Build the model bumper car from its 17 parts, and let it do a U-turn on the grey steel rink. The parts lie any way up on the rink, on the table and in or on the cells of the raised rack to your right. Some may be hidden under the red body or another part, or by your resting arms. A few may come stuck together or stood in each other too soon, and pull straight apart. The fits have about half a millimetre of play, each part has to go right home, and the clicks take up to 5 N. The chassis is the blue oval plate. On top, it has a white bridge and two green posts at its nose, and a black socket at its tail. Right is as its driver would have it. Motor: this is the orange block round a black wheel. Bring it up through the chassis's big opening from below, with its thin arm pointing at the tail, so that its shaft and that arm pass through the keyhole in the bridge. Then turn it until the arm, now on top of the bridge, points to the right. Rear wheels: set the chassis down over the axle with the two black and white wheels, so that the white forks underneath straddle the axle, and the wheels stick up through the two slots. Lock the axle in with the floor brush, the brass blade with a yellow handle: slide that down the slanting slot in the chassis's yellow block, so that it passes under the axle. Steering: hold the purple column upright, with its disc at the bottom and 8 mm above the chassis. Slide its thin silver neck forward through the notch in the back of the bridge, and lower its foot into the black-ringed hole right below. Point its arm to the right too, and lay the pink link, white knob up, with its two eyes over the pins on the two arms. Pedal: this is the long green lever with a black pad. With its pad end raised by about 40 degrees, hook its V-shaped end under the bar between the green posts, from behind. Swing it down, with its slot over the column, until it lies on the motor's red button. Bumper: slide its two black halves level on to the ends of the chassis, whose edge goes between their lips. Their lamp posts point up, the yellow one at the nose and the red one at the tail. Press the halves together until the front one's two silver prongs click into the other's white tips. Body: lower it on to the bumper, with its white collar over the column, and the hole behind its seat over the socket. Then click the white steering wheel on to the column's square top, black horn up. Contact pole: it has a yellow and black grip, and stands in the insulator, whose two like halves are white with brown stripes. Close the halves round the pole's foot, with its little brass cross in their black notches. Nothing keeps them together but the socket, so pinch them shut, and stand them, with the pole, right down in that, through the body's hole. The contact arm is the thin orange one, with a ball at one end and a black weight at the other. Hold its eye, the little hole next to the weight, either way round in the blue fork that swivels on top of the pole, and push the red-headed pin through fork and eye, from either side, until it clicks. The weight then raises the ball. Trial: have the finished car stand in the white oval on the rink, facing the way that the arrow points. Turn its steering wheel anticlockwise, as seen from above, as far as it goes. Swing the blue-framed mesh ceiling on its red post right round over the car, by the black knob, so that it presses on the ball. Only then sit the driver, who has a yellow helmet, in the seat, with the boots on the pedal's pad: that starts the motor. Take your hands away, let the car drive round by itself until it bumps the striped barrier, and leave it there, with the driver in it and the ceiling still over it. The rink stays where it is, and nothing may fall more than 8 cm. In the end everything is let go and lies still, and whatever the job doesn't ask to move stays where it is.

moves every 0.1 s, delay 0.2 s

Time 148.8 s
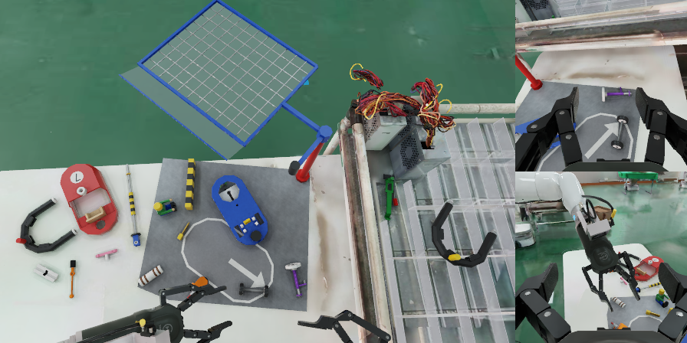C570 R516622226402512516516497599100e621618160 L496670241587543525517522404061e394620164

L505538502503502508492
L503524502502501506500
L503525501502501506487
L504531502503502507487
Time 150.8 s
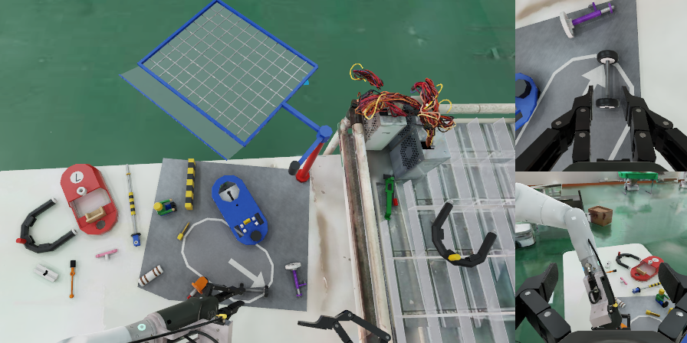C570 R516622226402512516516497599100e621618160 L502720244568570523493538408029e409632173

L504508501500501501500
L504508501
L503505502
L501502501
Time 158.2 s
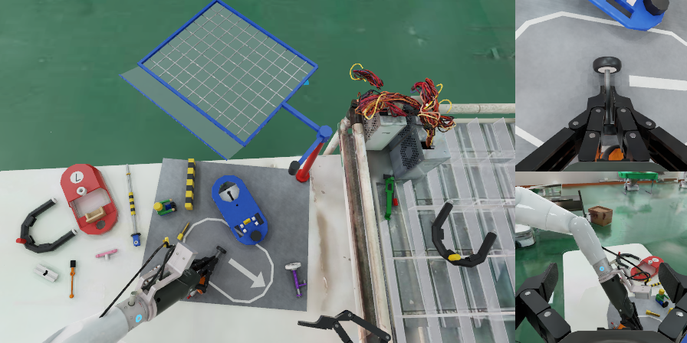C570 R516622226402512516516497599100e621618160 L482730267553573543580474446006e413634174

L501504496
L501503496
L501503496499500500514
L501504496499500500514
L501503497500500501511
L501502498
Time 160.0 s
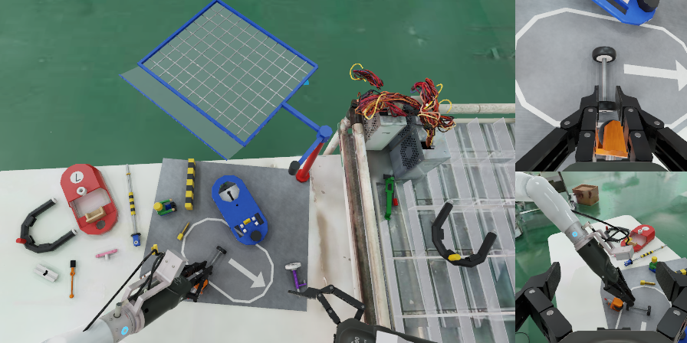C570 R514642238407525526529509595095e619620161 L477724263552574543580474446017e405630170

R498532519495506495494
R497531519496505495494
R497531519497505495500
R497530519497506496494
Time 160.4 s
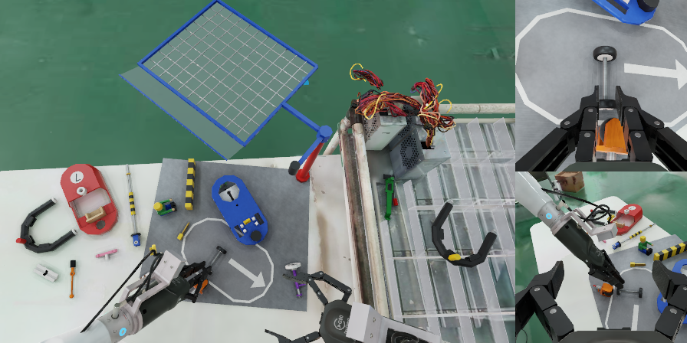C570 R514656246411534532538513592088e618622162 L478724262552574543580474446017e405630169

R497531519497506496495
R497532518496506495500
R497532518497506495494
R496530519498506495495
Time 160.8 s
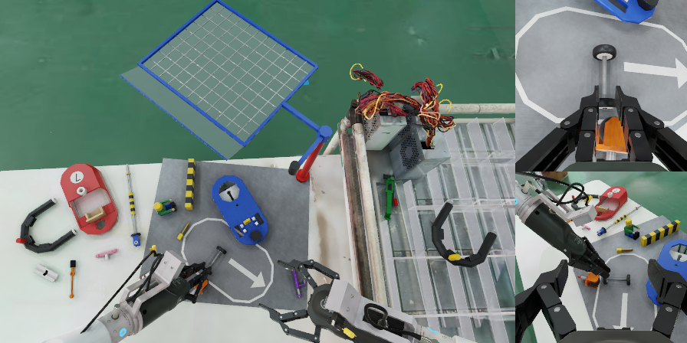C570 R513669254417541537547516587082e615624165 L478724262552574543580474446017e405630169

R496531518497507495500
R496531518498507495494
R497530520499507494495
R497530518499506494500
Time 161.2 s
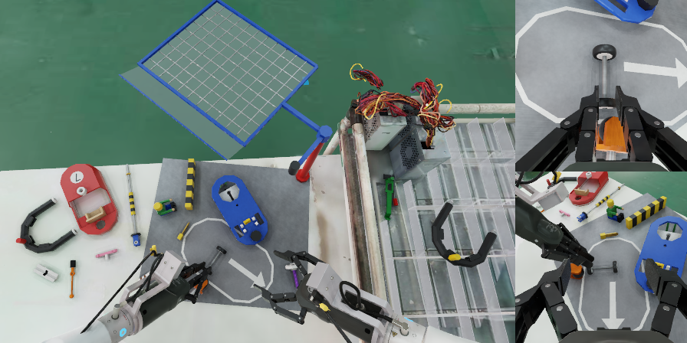C570 R512681262424548543556516581077e612627167 L478724262552574543580474446017e405630169

R496530518500506494495
R497530520499508494500
R496530519499508494500
R496529519501508493500
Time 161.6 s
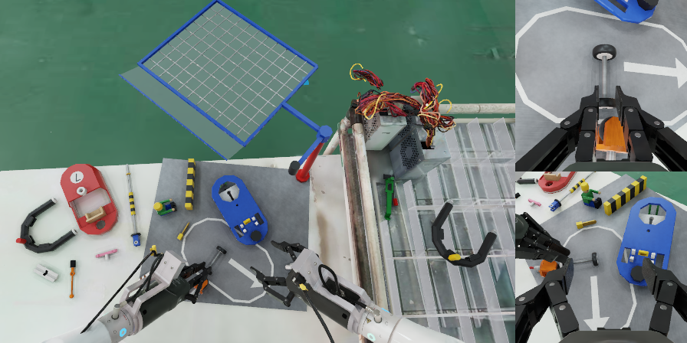C570 R512694269433556550566514573070e607630169 L478724262552574543580474446017e405630169

R496529519502508493500
R495528516502507493500
R495525514501508493500
R496520512501507493500
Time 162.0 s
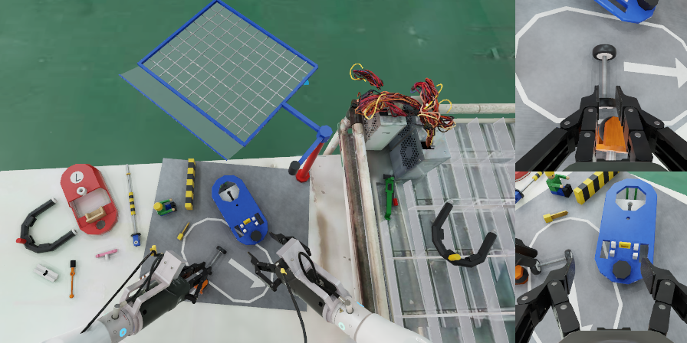C570 R511706277446561558576508564070e599635171 L478724262552574543580474446017e405630169

R496516509501505494500
R498513507501505496500
R499508504501503497500
R498507503500502498500
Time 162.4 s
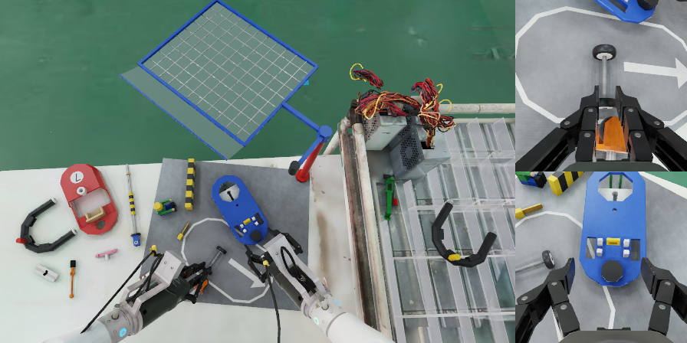C570 R510713282456564563582501557070e589642171 L478724262552574543580474446017e405630169

R498506505
R497507504500501499500
R498505505501502499500
R496503506
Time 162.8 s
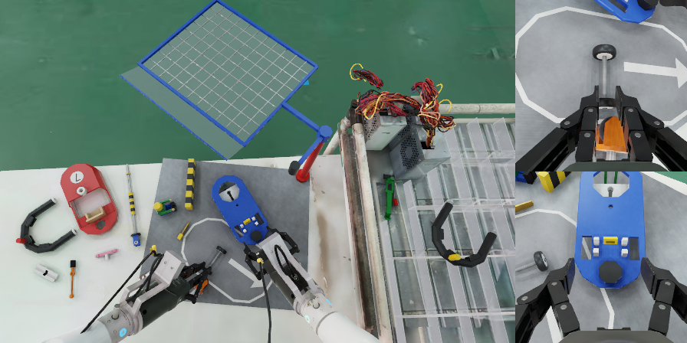C570 R510716283459565564583499555070e584644171 L478724262552574543580474446017e405630169

R497506504500501499500e497498506
R498504503e500496507
R499499503
R501499502
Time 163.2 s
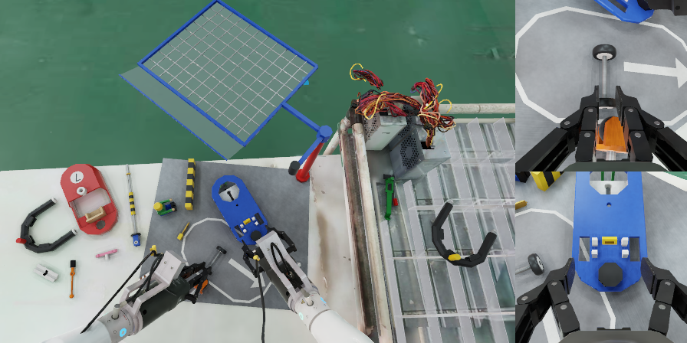C570 R508718284461566565585498553070e582644172 L478724262552574543580474446017e405630169

R502500501
hold
hold
hold
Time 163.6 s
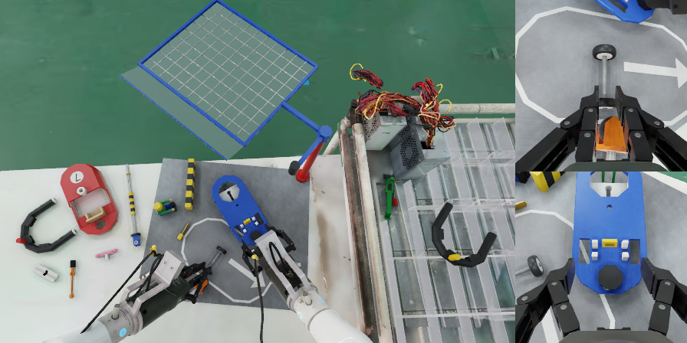C570 R509718285461565565585498553070e582644173 L478724262552574543580474446017e405630169

hold
R498505507499501500490
R496509514499502501490
R491509515499501501493
R489509512
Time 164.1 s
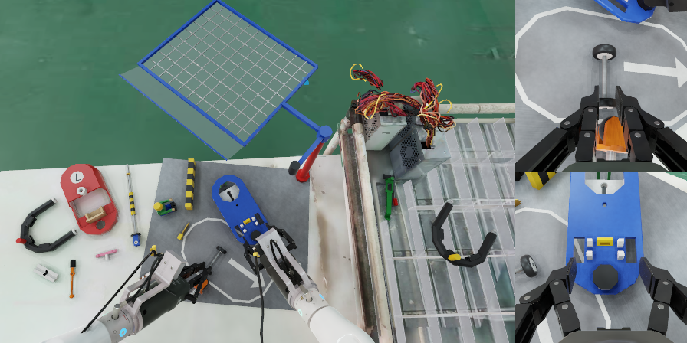C570 R509720287462566565585498552062e580643174 L478724262552574543580474446017e405630169

R491505508
R493503504
R496502503e502495507
R496502502e503494507
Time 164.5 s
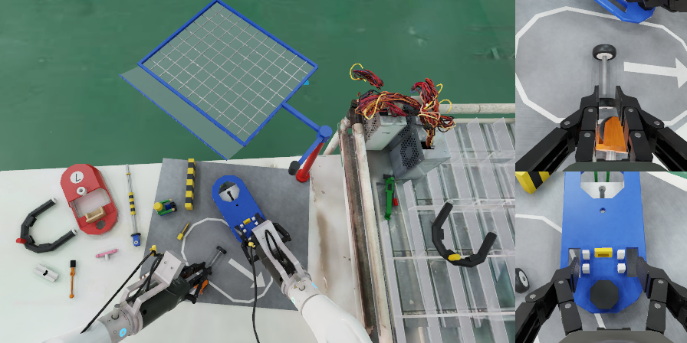C570 R507723291462566564586498552061e577642178 L478724262552574543580474446017e405630169

R499500502501499500460
R500501501500500500460
R500500500500500500460
R500500500500500500460
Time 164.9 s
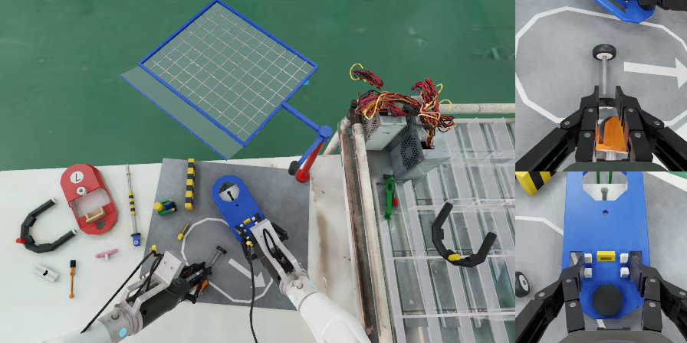C570 R506724292461566565585499552046e577641180 L478724262552574543580474446017e405630169

R500500500500500500460
R500500500500500500460
R500495500
R499489500
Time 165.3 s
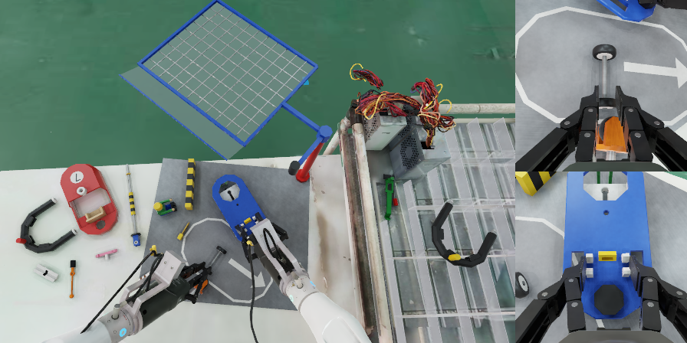C570 R506724292462566565585499552046e577640180 L478724262552574543580474446017e405630169

R499479501
R499470502
R500478503
R501492503e505495505
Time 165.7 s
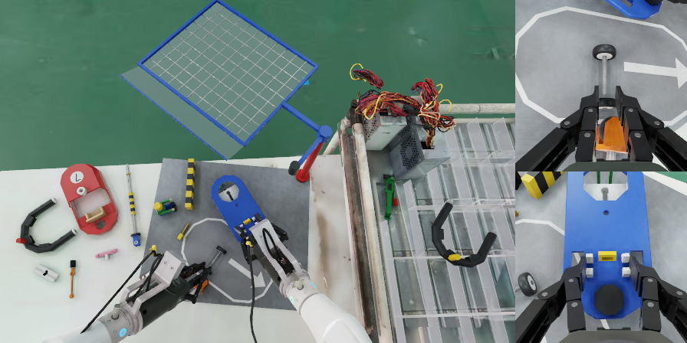C570 R505717291461566564585499552046e579640180 L478724262552574543580474446017e405630169

R502500501e504496504
R501497502
R499496503
R499496502
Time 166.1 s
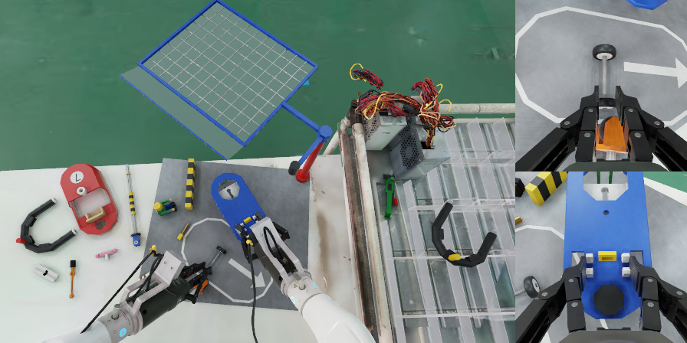C570 R506716291462567564585499552046e580639181 L478724262552574543580474446017e405630169

R499497502
R498497502
R498497502
R498497502
R498497502
R498497501
R497496501
R497496502
R499498501
R499498501
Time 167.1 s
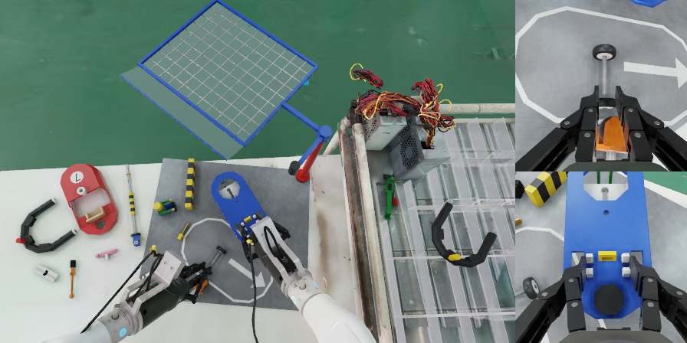C570 R506716291462566564585499552046e581638181 L478724262552574543580474446017e404630169

R498498501
R498498501
R496492495498501507490 L501486494502505496500
R494486489495503513490 L502473487505509493500
R497487491496503512490 L498475490503505493500
R497488490496503512490 L500476488503506493512
R495485487495504514490 L503470486505509492512
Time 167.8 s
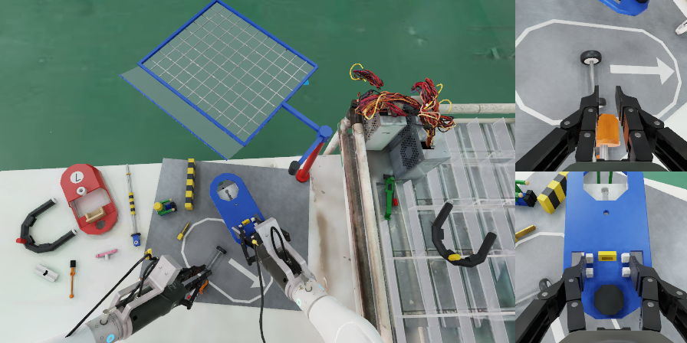C570 R505712288456564562586511550046e585638179 L478716259561568541573473437017e401628166

R496487491496503512490 L500476489503506494508
R496487491496503512490 L501475488504506493510
R496485488494504514490 L502470486506508492509
R497488489495503511490 L501475489504506493506
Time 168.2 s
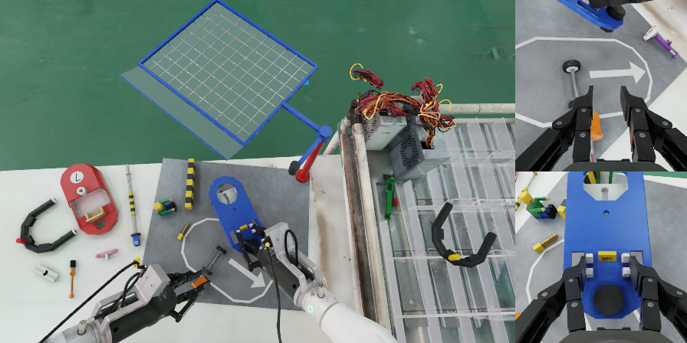C570 R503708283447560561585529545046e591637176 L479705253571559538562472427031e399627164

R497487491495502512490 L502474489505506493510
R495484489494503514490 L502469487507508492509
R498488491494503512490 L501474489505506493506
R496487490494502511490 L501473490505505493509
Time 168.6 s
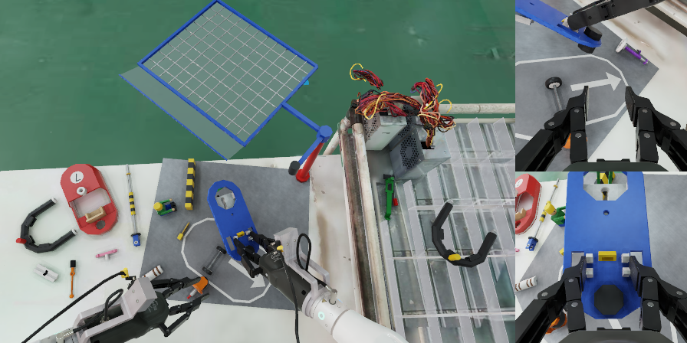C570 R501703278439555558579547538046e596636173 L479694247581548534550473418043e398626163

R496485488492503514490 L502468487507507492508
R497487490493502511490 L501473490505506493506
R498489490492502511490 L502473491506506493500
R496486488492502513490 L505468488508507491500
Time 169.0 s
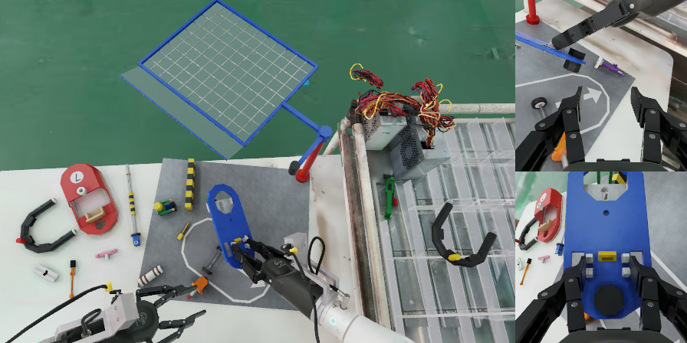C570 R500699273433550555571563531046e600635170 L479684243588538529540475412052e398626166

R496488490493502512490 L504473490505505492500
R495488487491501512490 L510484497503503495500
R494483485489501515490 L515492501503502497500
R493480482488501516490 L512496502e500499501
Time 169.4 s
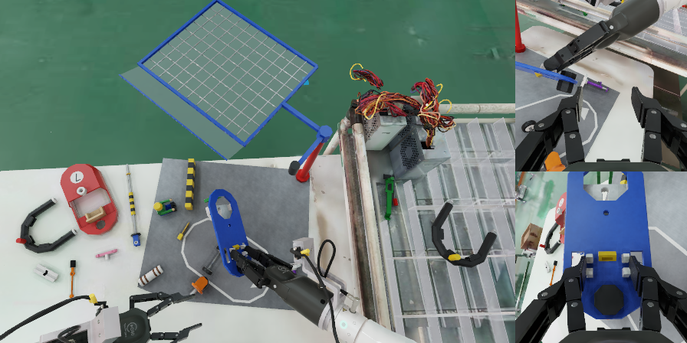C570 R499694269426544551561576523046e601636167 L481675239593528525531479407052e400625170

R494482482487501516490 L505498502e497496500
R494481482487500516490 L499499502
R494480483487500516490 L499499502
R494486488492499510490
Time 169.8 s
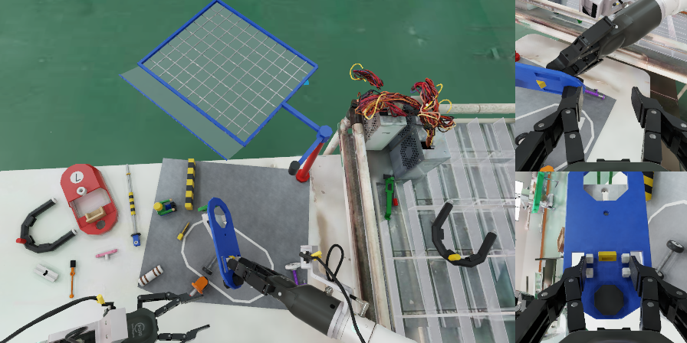C570 R497687262418535545542590507046e601637165 L484674239593526524530480407052e400624171

R494488490493499508490
R495486490492499510490
R494484490492499510490
R495489494496499506490
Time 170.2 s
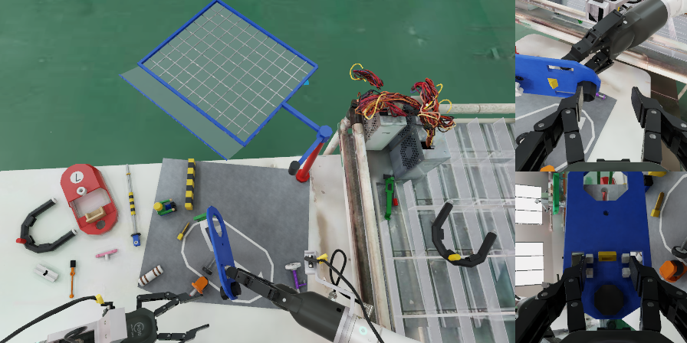C570 R495683257413528540529595496046e600638165 L484674239593526525530480407052e400624171

R496490496497499505490
R497490496496499505490 Le496494501
R496489495496499505490 Le495494501
R496489495496499505490
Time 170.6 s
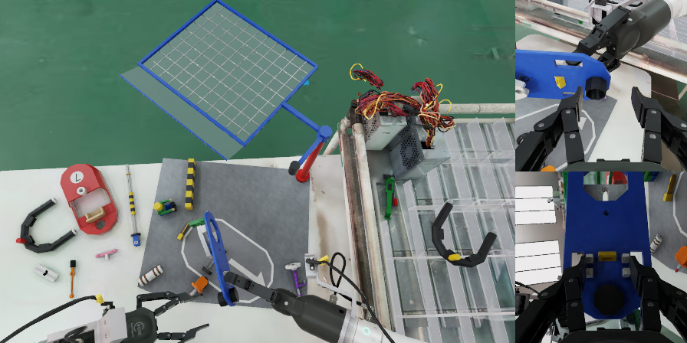C570 R494681254411525538523597489046e599638166 L484674239594526524530480407052e400624171

R496490495496499506490
R496489495496499506490
R496490496497500504490
R497492499
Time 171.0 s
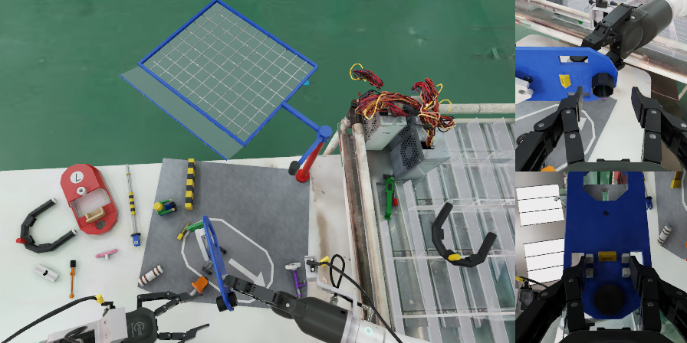C570 R494679252409522535517597484046e599638166 L484674239593526525530480407052e399623171

R499496501
R500498501
R500498501
R500497501
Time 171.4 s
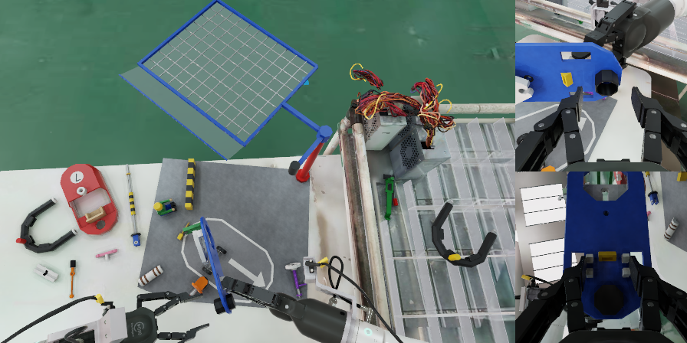C570 R493678252409521535515597483046e599638166 L484674239593526525530480407052e399623171

R500497500
R499496500
R499496500
R499496500
R499497500
R500497500
R500497501
R499497501
R499497500
R499497500
R499497500
R499496500 L507503501499500500493
R499496500 L512506503499500500493
R499497500 L513506501499500500494
R500498501 L512505500
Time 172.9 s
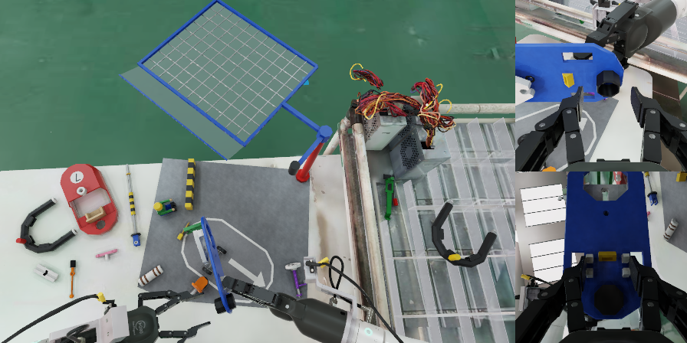C570 R493678252409521535515597483046e599638166 L486675240593526525531480407047e399623171

R500498501 L510505500
R499497500 L509504500
R498496499 L509504499
R498496499 L507503499e501498504
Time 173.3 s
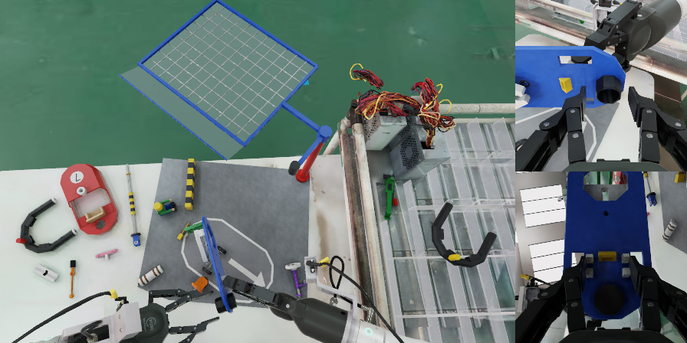C570 R493678252409521535516597482046e599638166 L489676241593526525531480407045e400624170

R498496500 L506503499e501498505
R499497500 L504500501
R499497500 L504500501
R499497500 L505501501
